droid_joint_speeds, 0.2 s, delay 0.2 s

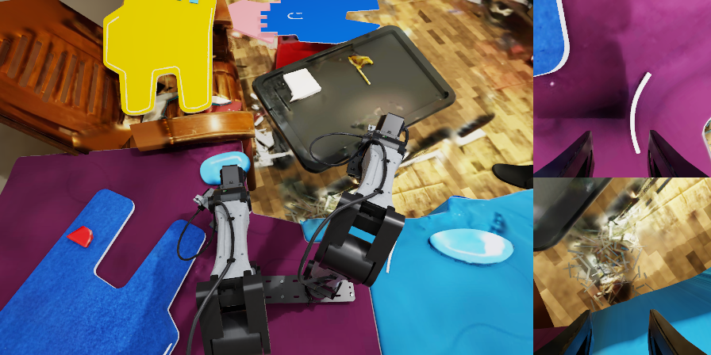R joints -28 86 63 -47 -2 -8, 298 -244 123, 32 -14 -94, -34 -94 2, 41. L joints 6 62 34 -53 -13 -47, 173 148 61, 13 23 -96, 81 -58 -3, 39. Camera -104 29 838, 48 1 -88, -2 -100 -2

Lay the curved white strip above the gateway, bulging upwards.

[0.00, 0.00, 0.00, 0.00, 0.00, 0.00, 0.59, 0.01, 0.01, 0.01, 0.00, 0.02, 0.01, 0.59]
